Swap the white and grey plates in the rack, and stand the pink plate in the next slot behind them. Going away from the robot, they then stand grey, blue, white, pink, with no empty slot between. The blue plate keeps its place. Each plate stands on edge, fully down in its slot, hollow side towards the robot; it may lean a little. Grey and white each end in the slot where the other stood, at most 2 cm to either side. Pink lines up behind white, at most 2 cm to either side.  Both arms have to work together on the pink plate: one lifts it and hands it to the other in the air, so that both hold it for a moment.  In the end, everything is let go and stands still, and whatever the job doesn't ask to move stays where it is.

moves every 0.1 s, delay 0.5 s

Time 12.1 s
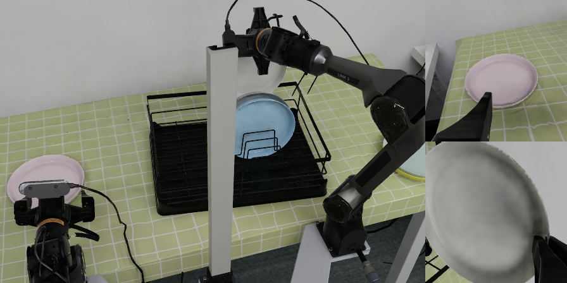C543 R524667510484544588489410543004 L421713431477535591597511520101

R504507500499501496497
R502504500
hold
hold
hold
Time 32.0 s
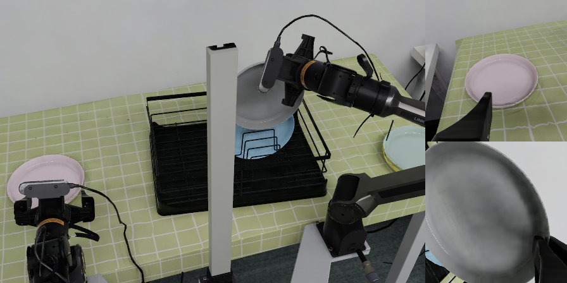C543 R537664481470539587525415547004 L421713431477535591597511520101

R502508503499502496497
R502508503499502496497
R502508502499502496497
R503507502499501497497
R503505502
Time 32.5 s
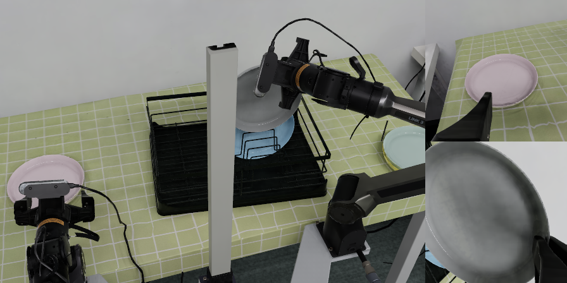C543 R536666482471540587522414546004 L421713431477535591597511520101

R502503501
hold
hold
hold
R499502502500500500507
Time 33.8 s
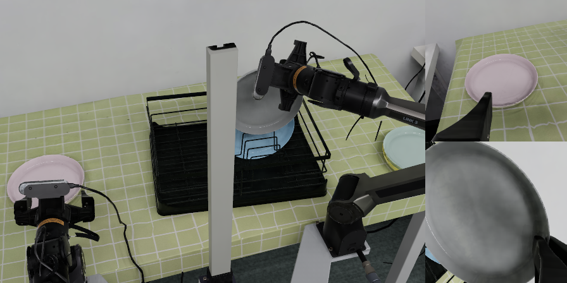C543 R536670484474541587519414547004 L421713431477535591597511520101

R501504497
R502504497
R503503497
R504504497
R504506497
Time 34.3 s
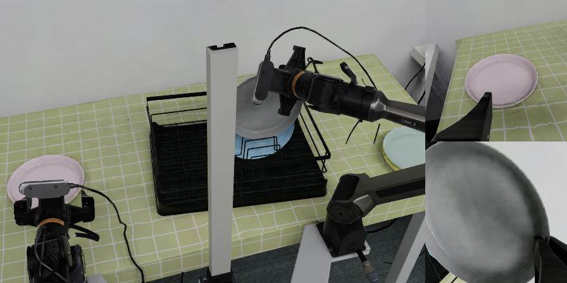C543 R536674483474543587519414548004 L421713431477535591597511520101

R504506497
R504506497
R504506497
R504505498
R505506498
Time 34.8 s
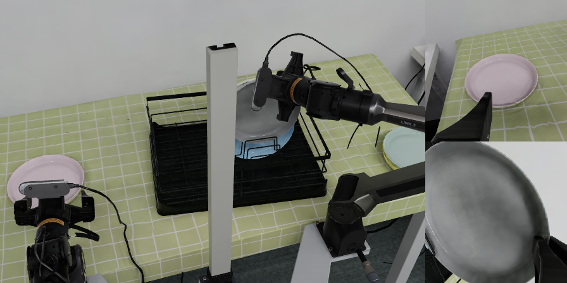C543 R535677483474542587518414547004 L421713431477535591597511520101

R505507499
R504506499
R503506499
R502506499
R502506499
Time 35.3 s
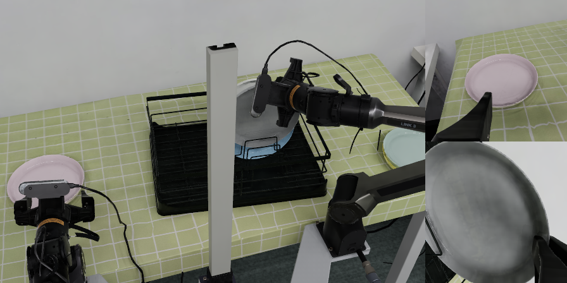C543 R535680482474542587517414547004 L421713431477535591597511520101

R502506499
R501506499
R501506499
R500506499
R500506499
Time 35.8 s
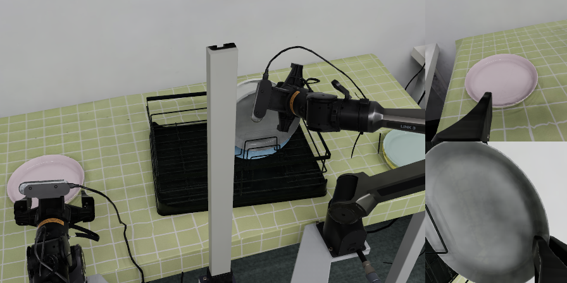C543 R536683482475542587518414547004 L421713431477535591597511520101

R500505499
R501506499
R501506499
R500506499
R500506499
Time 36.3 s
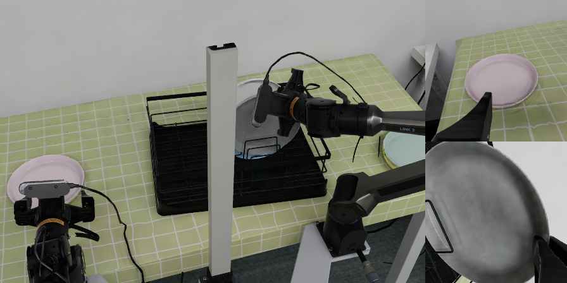C543 R537686481475542587518414547004 L421713431477535591597511520101

R500506499499499502500
R500506500
R500507500496498501500
R501508500495498501500
R500508500495498500500
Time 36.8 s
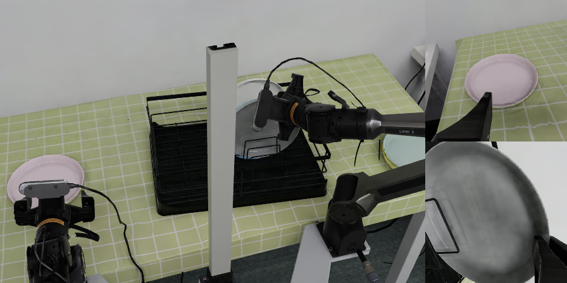C543 R537689481475542587519414547004 L421713431477535591597511520101

R499508500494498500500
R499509500493498500500
R499508499493497500500
R498509499493497500500
R497510499493497500500
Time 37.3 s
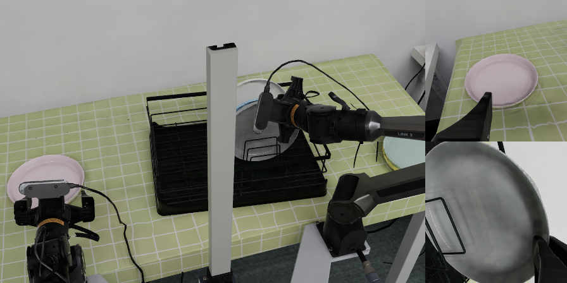C543 R537692482473545585518415550004 L421713431477535591597511520101

R497509499494497500507
R497506499495498500500
R498503499497499500500
R498501499
hold
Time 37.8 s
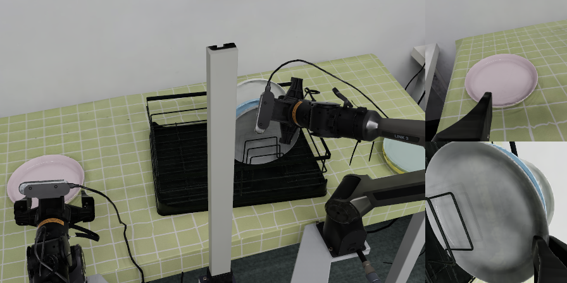C543 R537695482471552580515420558005 L421713431477535591597511520101

hold
hold
R499499500500500501514 L496501499495496496493
R499499500500500501514 L493501498489493492493
R500498499500500501509 L490501499485490488488
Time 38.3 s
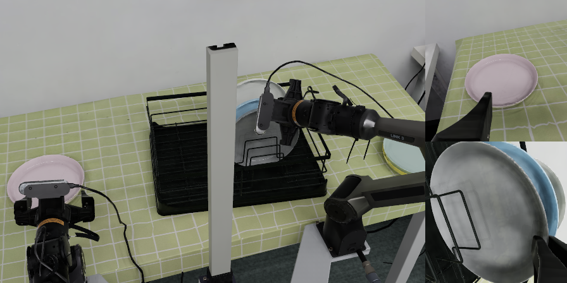C543 R537697482471555578514421560005 L421713431477535591597511520101

R501498498 L490500500484489486491
R503494491 L490500501485488484488
R507489485 L490501502486488483492
R510482481499501496500 L490502503486487483489
R512476480498503494500 L489503504487487482492
R505477494496503487500 L488503506487487482488
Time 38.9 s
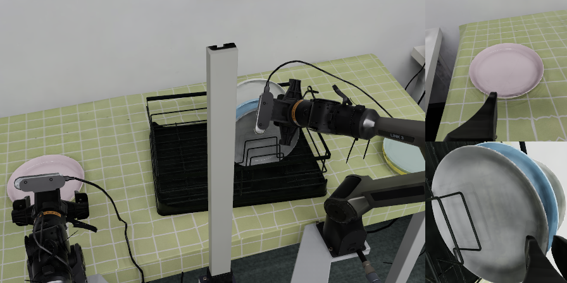C543 R536696481470555578515422561019 L418713430473550582596507528086

R500480508494504482500 L488504506488487481492
R492487521491502479500 L488504508489489481488
R488492528488501478500 L487505508489489481492
R487497534487499480500 L487506509491490482488
R487500537487498482500 L487506508492490483492
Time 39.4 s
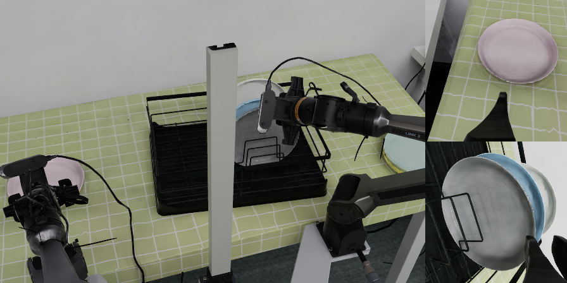C543 R537689475472558576512423563019 L413714431473571565589493545068

R491502530489497486500 L490505506494492486500
R494505531490496488500 L491505506495493487492
R496506534490496490500 L490506506496493486492
R496508538489496490500 L490506507496493486495
R499507525492497493500 L487508508495492484492
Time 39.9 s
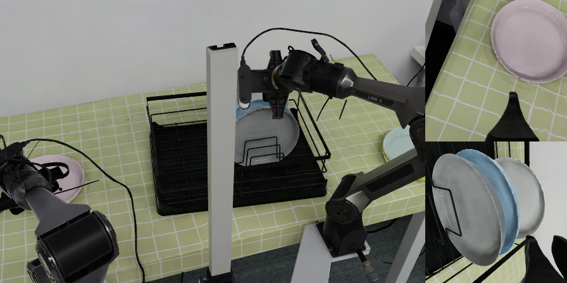C543 R530684487490574566492433574019 L407716434482585550577480561050

R502505511495499496500 L484510508495490481492
R505503502498500498500 L482512507496489480488
R506501500 L484512507497490482492
R506501500 L487510506498493485500
R506501500 L490508505499495487492
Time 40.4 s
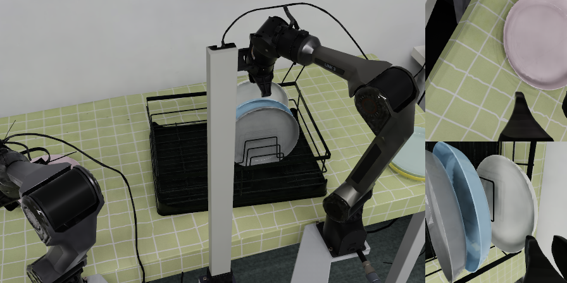C543 R526686501496583555479445581019 L402719436493590542565472571038

R505501499 L493507503499496489492
R503501499 L495506503500497491500
R502501499 L496505503500497492500
L496504503500497493500
L496504503500497493500
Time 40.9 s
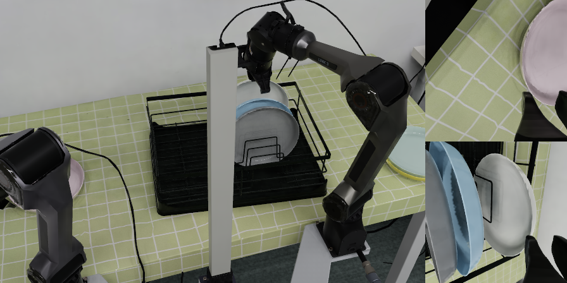C543 R526687501496584554479446582019 L394724438508593537547464581024

L497503503500497493500
L499502503500498494500
L501500502501499496500
L502499502501500497500
L502499502
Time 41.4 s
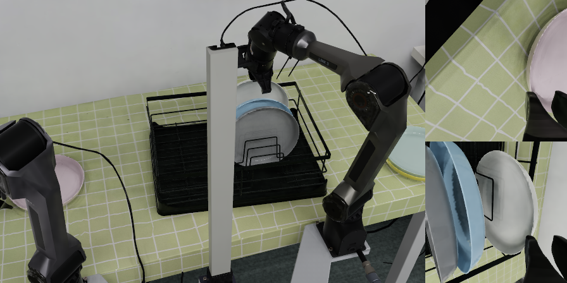C543 R527687501497584554478447582019 L391727439514592536539461583020

L503499501
L503499501
L502499501
hold
hold
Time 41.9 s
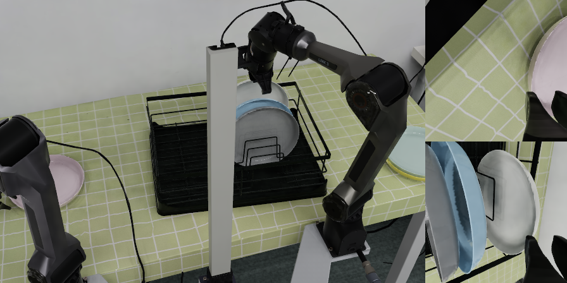C543 R527687501497584554478447582019 L390727439516592536537460584020

hold
hold
R500508506 L501508504
R500516512 L502515507
R499520516501500500500 L501521509
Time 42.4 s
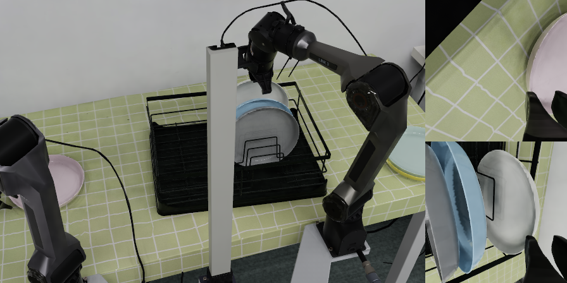C543 R527687501497584554478447582019 L390727439518591537536459584020

R497522518 L502522509
R497518515 L503518507
R497513513 L503516505
R497510511 L503515504
R496508510 L503514504
R496508509 L503512503
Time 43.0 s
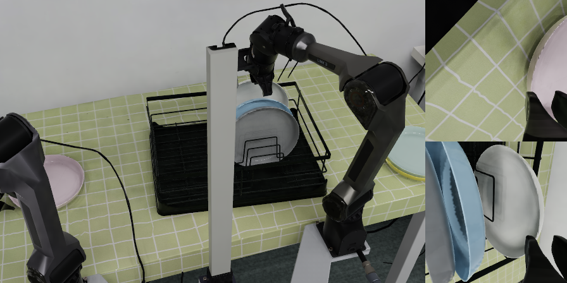C543 R528692504498584554479447582019 L391731442519591537536458584020

R497506507 L503509501
R497504505 L504509501
R497503504 L504510502
R497503503 L504511502
R497503503 L504509501
